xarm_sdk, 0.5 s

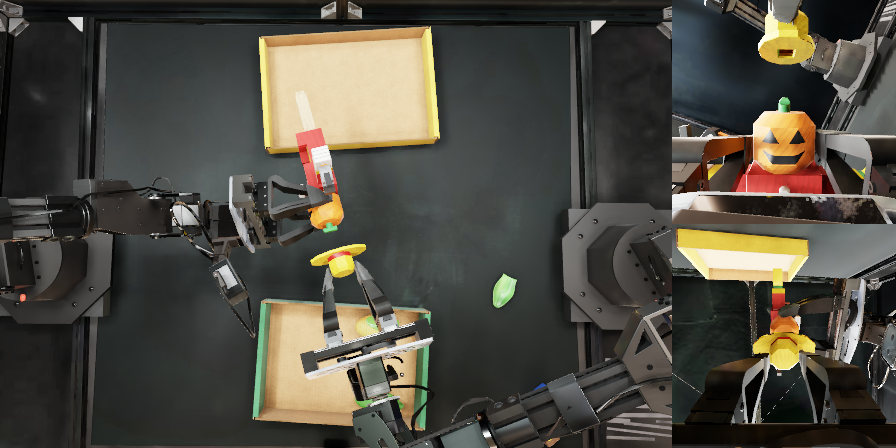R -14 -7 246, 91 27 -33, -27 96 4, 28. L 69 18 215, 3 -100 5, -34 -5 -94, 42. Camera 1 3 847, 7 0 -100, 1 -100 0
right.set_servo_cartesian([-13.5, -7.0, 245.5, 173.1, 70.8, -170.8])
right.set_gripper_position(358)
left.set_servo_cartesian([68.6, 17.6, 214.8, -87.1, -19.8, -179.5])
left.set_gripper_position(531)

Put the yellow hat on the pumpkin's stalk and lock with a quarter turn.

right.set_servo_cartesian([3.0, -0.9, 237.8, 176.1, 71.1, -167.5])
right.set_gripper_position(221)
left.set_servo_cartesian([68.6, 17.6, 214.9, -87.1, -19.7, -179.5])
left.set_gripper_position(382)
